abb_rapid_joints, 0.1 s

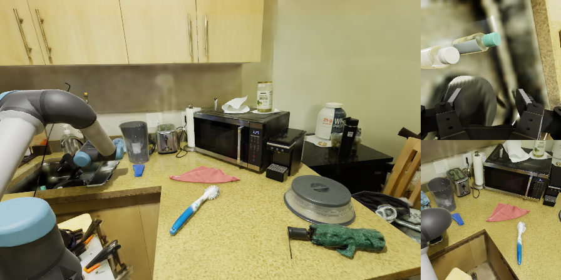R joints -121 -32 80 -146 -40 -157, 801 -110 3, 47 60 -64, 56 35 75, 60. Camera -520 -94 542, 71 -62 -33, -66 -75 -2
MoveAbsJ [-121.3,-31.9,80.3,-146.1,-40.4,-156.7], vmax, fine, tool0;
g_MoveTo 59.7;

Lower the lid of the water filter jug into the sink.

MoveAbsJ [-121.8,-43.2,86.6,-143.0,-47.5,-141.6], vmax, fine, tool0;
g_MoveTo 59.9;
